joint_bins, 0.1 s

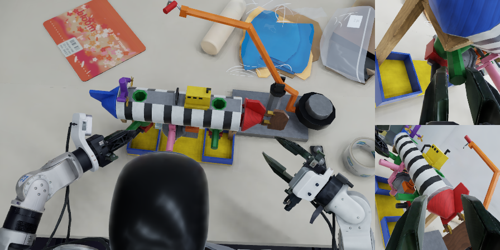R joints 17 -53 -28 -22 40 -26 46, 234 -175 233, 64 76 6, 58 -54 61, 32. L joints -17 54 5 -15 -98 42 -6, 313 108 140, 66 -72 -19, -42 -57 71, 15. Camera -101 -28 893, 50 1 -87, 3 -100 0

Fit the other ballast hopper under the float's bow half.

128 128 128 128 128 128 128 101 131 124 129 122 127 124 137 28
